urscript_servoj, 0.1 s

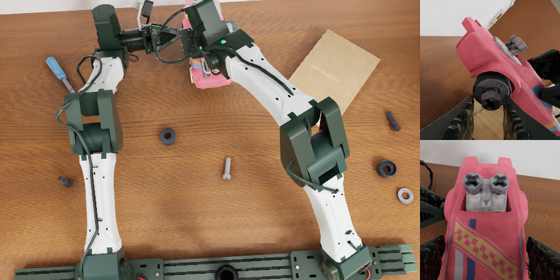R joints 29 134 117 -30 15 16, 557 17 144, 70 9 -71, 13 -99 1, 87. L joints 2 165 130 19 84 -29, 603 98 94, 14 -99 -3, -69 -12 71, 34. Camera 16 28 886, 33 -1 -94, -5 -100 -1
servoj([0.5067, 2.3459, 2.0395, -0.5276, 0.2612, 0.2761]) # right
rq_move(16) # right
servoj([0.0264, 2.8832, 2.2625, 0.3340, 1.4613, -0.5141]) # left
rq_move(163) # left

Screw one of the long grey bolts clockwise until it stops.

servoj([0.5073, 2.3563, 2.0540, -0.5503, 0.2607, 0.2792]) # right
rq_move(54) # right
servoj([0.0396, 2.8930, 2.2963, 0.3136, 1.4741, -1.2101]) # left
rq_move(162) # left
